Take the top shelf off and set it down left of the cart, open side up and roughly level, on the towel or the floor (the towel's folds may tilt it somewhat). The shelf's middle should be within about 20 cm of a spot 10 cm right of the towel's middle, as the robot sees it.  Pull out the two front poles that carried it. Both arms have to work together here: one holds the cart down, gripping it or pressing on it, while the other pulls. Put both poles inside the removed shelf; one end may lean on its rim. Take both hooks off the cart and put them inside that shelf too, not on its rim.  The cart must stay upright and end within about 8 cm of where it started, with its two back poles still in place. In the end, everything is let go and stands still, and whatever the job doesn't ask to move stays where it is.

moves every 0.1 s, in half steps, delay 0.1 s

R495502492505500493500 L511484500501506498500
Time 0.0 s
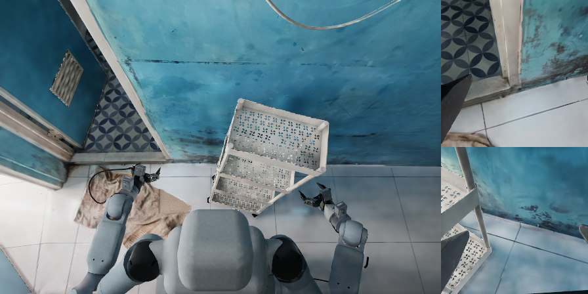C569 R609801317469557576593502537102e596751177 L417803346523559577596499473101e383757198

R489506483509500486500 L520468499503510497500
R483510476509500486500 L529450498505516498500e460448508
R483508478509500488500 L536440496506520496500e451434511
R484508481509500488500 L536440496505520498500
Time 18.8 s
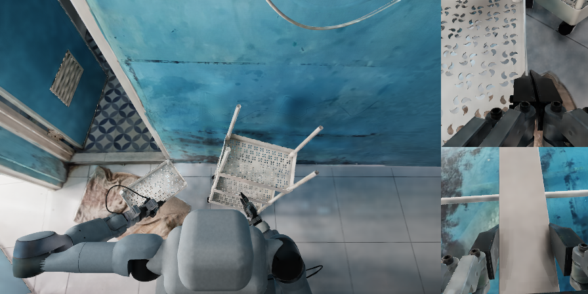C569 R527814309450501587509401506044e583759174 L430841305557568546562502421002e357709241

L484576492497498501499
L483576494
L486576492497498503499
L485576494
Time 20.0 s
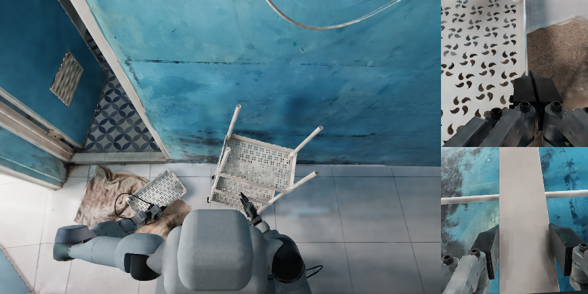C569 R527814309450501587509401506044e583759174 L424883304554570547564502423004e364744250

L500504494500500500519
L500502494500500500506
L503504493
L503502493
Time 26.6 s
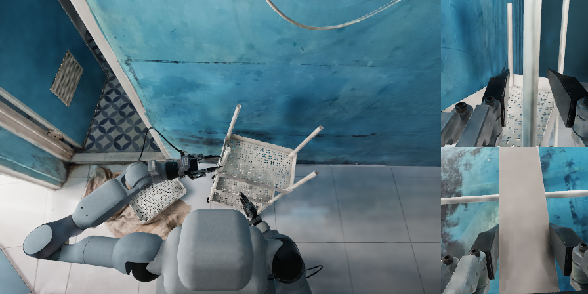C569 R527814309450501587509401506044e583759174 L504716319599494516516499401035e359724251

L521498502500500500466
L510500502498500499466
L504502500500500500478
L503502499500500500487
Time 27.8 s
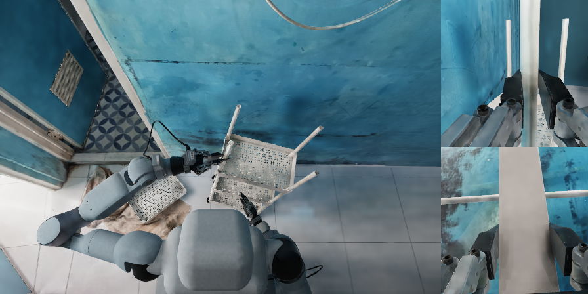C569 R527814309450501587509401506044e583759174 L509704320599494516516499401015e362732260

hold
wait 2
L470504499498498506490
L440504501494496510490
L451504505496496509490
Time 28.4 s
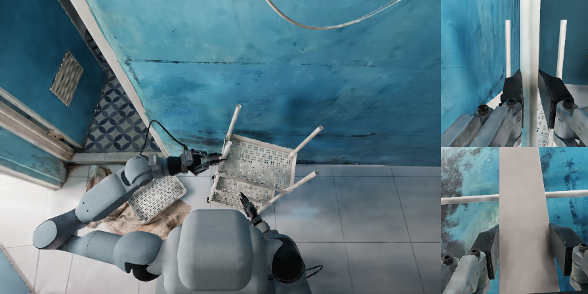C569 R527814309450501587509401506044e583759174 L506703319599497516516498401015e360727256

L451510505496496511490
L437516502492496514490
L429518507495494518490
L433528507494494517490
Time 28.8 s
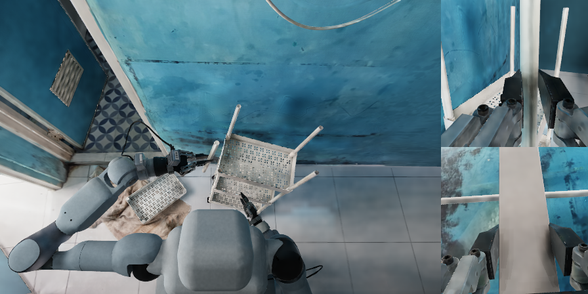C569 R527814309450501587509401506044e583759174 L494705319598506518518496402015e358711241

L436538505492492516490
L438542504492492516490e520412437
L445550503492494516490
L450560502492494516490
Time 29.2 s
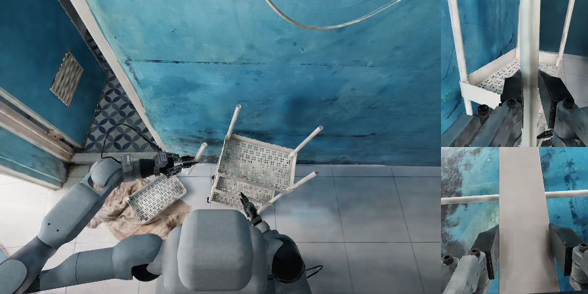C569 R527814309450501587509401506044e583759174 L483711319596517521522494403015e360695228

L455562500492494516490
L462566498492494516490
L468568499492494514490
L471570497492496514490
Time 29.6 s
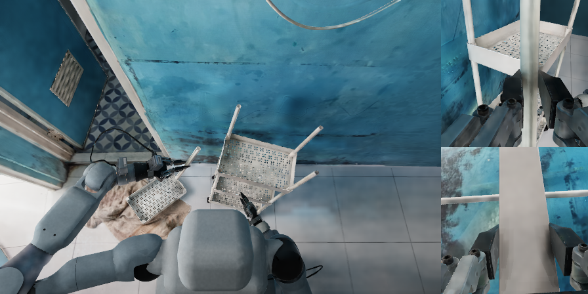C569 R527814309450501587509401506044e583759174 L473724319592531524527492404015e363685222

L472570496492496514490
L472570496492496514490
L472570496493496512490
L474570494493494512490
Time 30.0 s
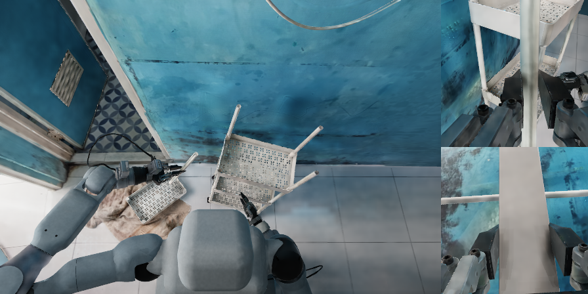C569 R527814309450501587509401506044e583759174 L467738318588541525531491405015e365682221

L472570496491494514490
L475568493491496514490
L472570496492496514490
L472572496492496514490
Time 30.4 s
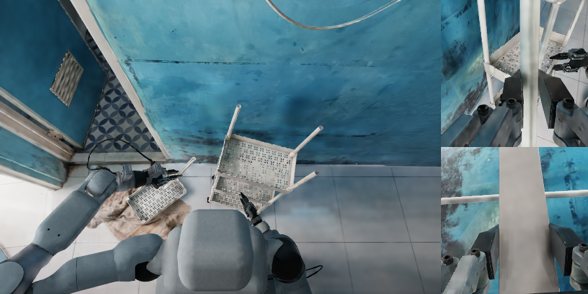C569 R527814309450501587509401506044e583759174 L462752318582551525535490407015e365679223

L472570496493494512490e502488518
L472570494493494512490e501488520
L471572491491496514490
L473570492491496514490
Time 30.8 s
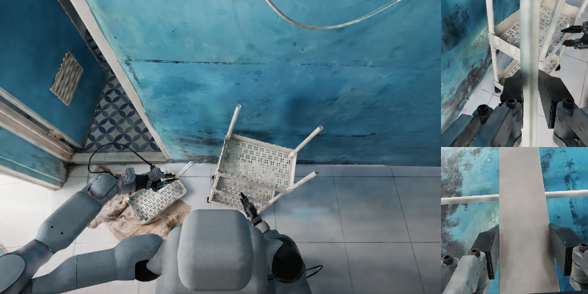C569 R527814309450501587509401506044e583759174 L456766317576560526539490408015e365678226

L474570496492496514490
L474570494492496514490
L474568494493494512490
L473570492493494512490
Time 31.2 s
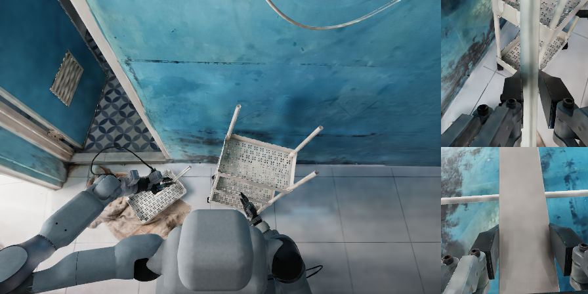C569 R527814309450501587509401506044e583759174 L451780316568568525543490410015e364680230

L471572491491496514490
L473570492491496514490
L474568496493496512490
L474568494493496512490
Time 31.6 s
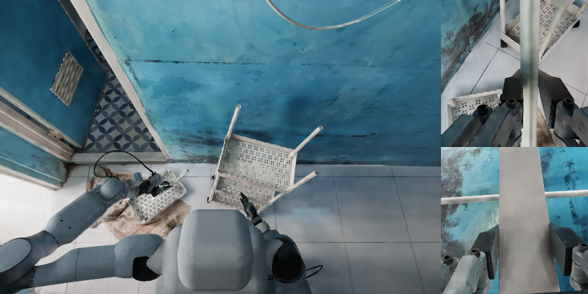C569 R527814309450501587509401506044e583759174 L445794315560576524546490412015e362685234

L472570494492496514490
L473570492492496514490
L472568494493494512490e491532522
L472568494493494512490e492534521
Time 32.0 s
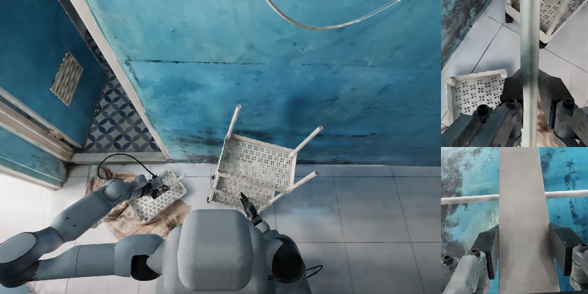C569 R527814309450501587509401506044e583759174 L440806315553582522549491413015e360691237

L472570494492496514490
L474570494492496514490
L474568496493496512490
L472568494493496512490
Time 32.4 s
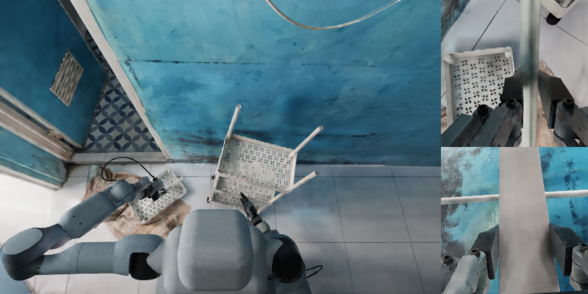C569 R527814309450501587509401506044e583759174 L434820314543588520553493416015e358700241

L470568495494494515490
L472568494495494513490
L475570493493496512490
L471572491491496514490
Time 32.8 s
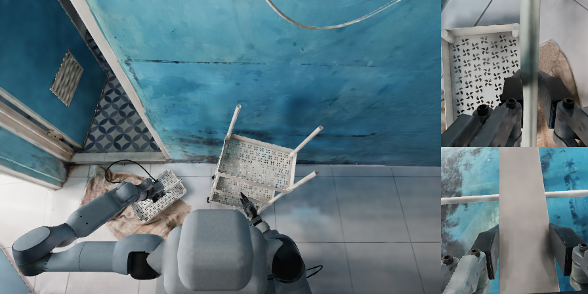C569 R527814309450501587509401506044e583759174 L428835313532593517557495418015e357713242

L472568494493494512490
L472568494493494512490
L471572491492496514490
L473570492492496514490
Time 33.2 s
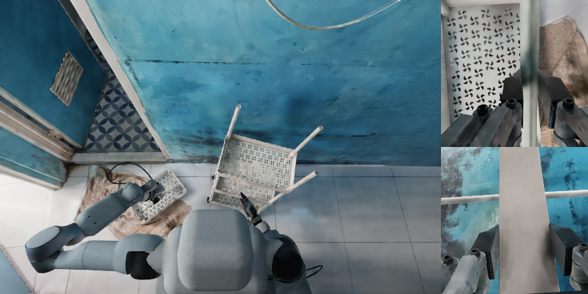C569 R527814309450501587509401506044e583759174 L422849312523596513560497420015e359725243

L472568494493496512490
L472570496496496511490
L472570494496496511490
L477572493494496510490e512526541
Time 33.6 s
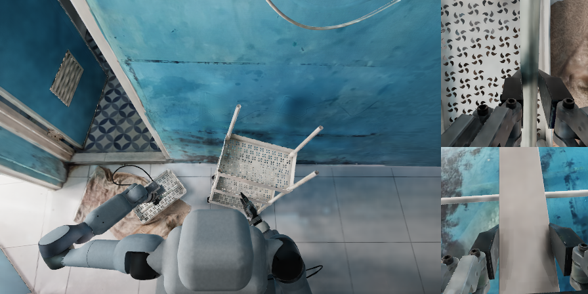C569 R527814309450501587509401506044e583759174 L417863311514599510562500421015e361736246

L480572497494496510490e515530544
L482572497496498511490
L489564496497498507490
L493558495
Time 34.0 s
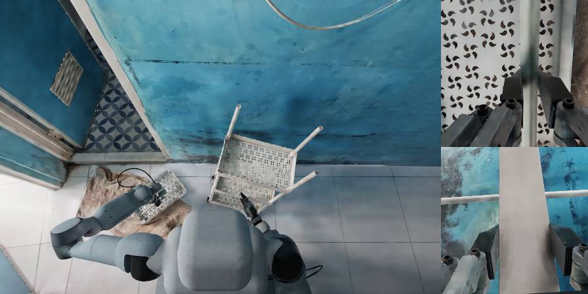C569 R527814309450501587509401506044e583759174 L414877311507599507564501423015e364743252

L494546498
L494538493
L495522496498500499519e504502517
L498512495498500499519e500494517
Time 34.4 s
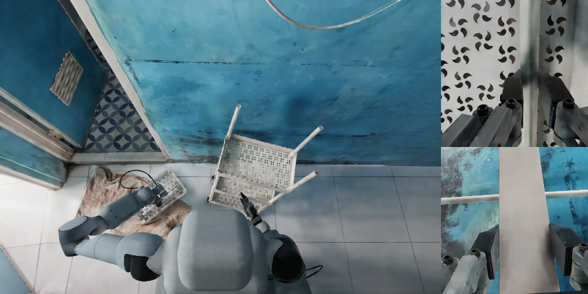C569 R527814309450501587509401506044e583759174 L414885311507600507564501423015e366748254

L496504500499502502516
L494502498499502502505
L496486499
L499472497
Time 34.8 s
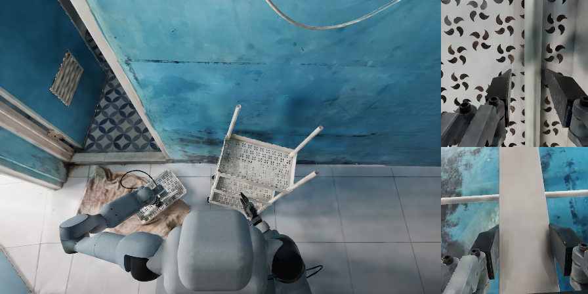C569 R527814309450501587509401506044e583759174 L414886311506600507564501423032e367747257

L500452500
L504440501
L504456501
L506476500
